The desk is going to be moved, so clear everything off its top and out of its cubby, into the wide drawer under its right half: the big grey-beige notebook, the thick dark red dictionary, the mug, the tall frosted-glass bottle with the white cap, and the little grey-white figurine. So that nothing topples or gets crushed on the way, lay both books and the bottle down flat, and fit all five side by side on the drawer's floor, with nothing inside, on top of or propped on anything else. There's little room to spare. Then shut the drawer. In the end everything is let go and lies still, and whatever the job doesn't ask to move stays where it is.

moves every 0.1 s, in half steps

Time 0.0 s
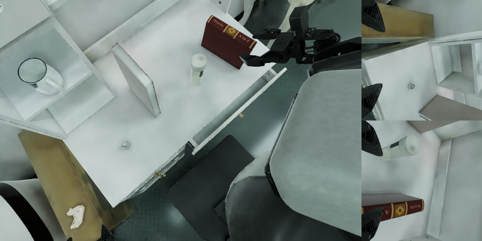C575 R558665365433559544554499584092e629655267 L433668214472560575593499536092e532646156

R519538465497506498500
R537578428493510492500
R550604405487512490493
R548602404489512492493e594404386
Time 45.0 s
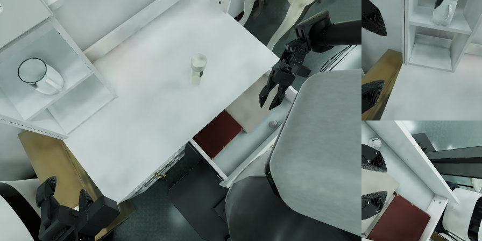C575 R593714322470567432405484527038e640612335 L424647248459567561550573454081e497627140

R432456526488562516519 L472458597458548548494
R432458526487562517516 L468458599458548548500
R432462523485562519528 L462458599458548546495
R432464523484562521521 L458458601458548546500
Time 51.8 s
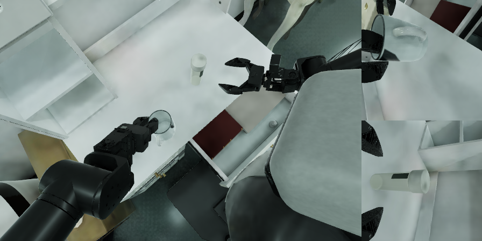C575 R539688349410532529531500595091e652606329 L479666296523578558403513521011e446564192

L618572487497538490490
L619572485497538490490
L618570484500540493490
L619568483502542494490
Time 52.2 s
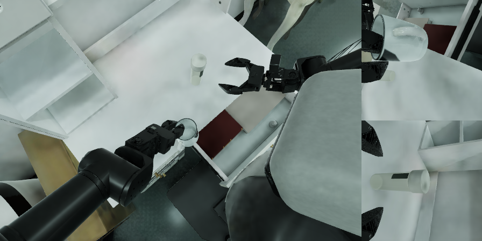C575 R539688349410532529531500595091e652606329 L504681294544576548415517550011e445572209

L620564478501542496490
L621560477504544498490
L623554473508548499490
L623552471509550502490
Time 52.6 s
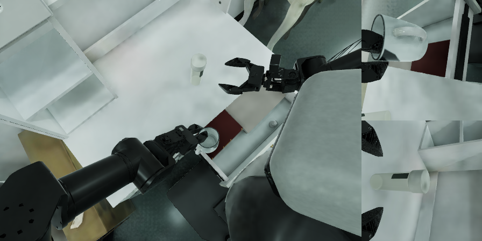C575 R539688349410532529531500595091e652606329 L528692290558574535436513576011e448581227

L624548469510552503490
L625544467514554505490
L622544465514554505490
L622546465514554505490
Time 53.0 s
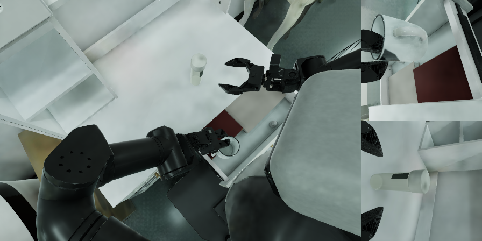C575 R539688349410532529531500595091e652606329 L551701285565574520469502595011e457590243

L593558470509538504490
L568568474505522504490e533584520
L538578476502510501490e514594491
L532574481
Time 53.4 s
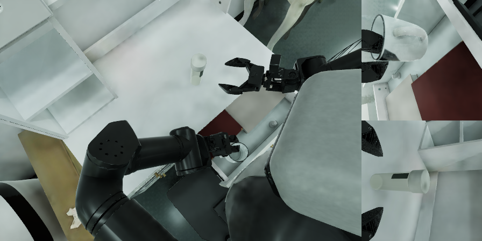C575 R539688349410532529531500595091e652606329 L563715282565574513484496599011e465603249

L515546487
L508516489e503522492
L505502494e498510493
L505500494
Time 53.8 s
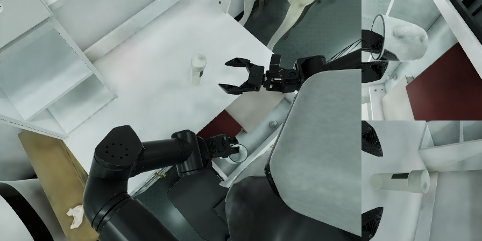C575 R539688349410532529531500595091e652606329 L564719281566574513484497599011e466609248

L506500492
L505500494
L504502495
L504500495
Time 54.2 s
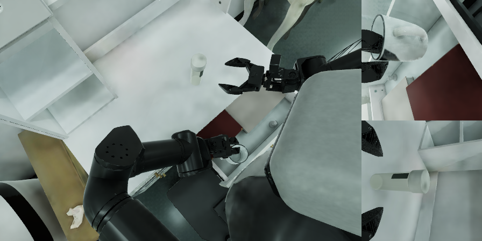C575 R539688349410532529531500595091e652606329 L564719281566574513484497599011e466609248

L501500498
hold
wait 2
L499522494
L497546490
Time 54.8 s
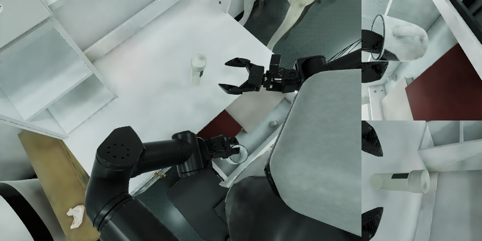C575 R539688349410532529531500595091e652606329 L564720281566574513484497599011e466610248

L497556485
L498554486e503556467
L500542490e499552464
L501530496
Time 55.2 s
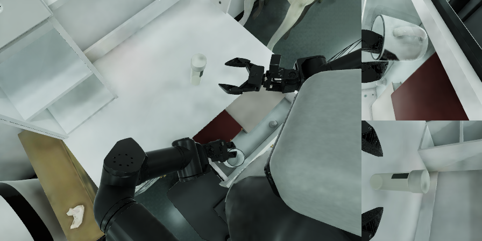C575 R539688349410532529531500595091e652606329 L564731278566574512484497599011e468620243

L500524500
L500526497
L501516496499500502521e502522481
L501506496499500502521e496516482
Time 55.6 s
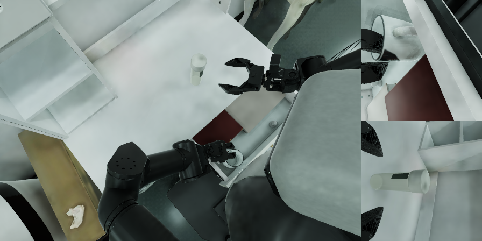C575 R539688349410532529531500595091e652606329 L564735278565575512484497599018e469624241

L502500501498498499517
L497502498500498500507
L494504498
L497504498
